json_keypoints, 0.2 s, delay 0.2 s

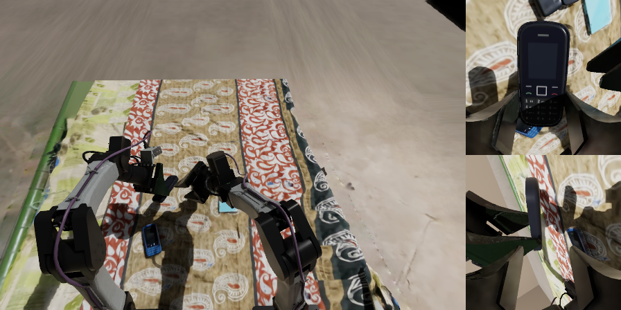R 371 92 145, 39 75 -53, -26 -47 -85, 55. L 374 171 130, 28 -55 -79, -36 -82 45, 52. Camera -59 -61 881, 62 -2 -79, -2 -100 1
{"right": {"points": [324.4, 1.5, 209.2, 380.3, 109.3, 176.9, 361.0, 74.5, 113.7]}, "left": {"points": [340.4, 237.4, 224.5, 360.8, 141.6, 146.4, 386.4, 200.3, 114.1]}}

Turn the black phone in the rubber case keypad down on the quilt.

{"right": {"points": [326.8, 4.5, 213.5, 382.0, 113.0, 182.8, 363.8, 79.4, 119.8]}, "left": {"points": [335.5, 235.3, 225.3, 360.3, 152.3, 140.8, 372.0, 177.0, 125.7]}}
